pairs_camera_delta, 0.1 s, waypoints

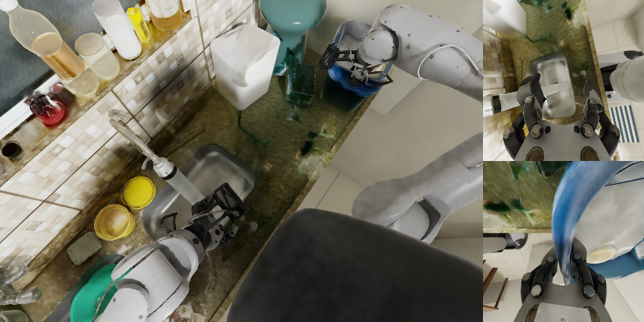R 367 -261 803, 10 16 98, 48 -87 10, 9. L -35 119 583, 43 -29 86, 65 76 -7, 76. Camera 869, 0 -34 -94

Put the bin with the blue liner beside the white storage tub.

R: position x=-5 y=-7 z=-68 rotation rx=+0.2 ry=+0.1 rz=+0.2 grip=-9 | L: position x=+0 y=+0 z=+0 rotation rx=-0.1 ry=+0.3 rz=+0.0 grip=-1
